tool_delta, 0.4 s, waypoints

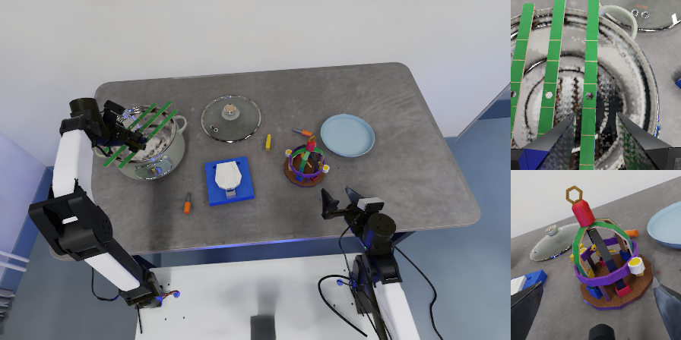R 218 759 365, -35 20 91, 88 42 25, 88. L -373 710 529, 28 80 53, 87 3 -49, 33. Camera 891, -2 87 50, 100 2 0

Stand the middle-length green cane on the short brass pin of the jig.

R500500500 L485497494495498501499
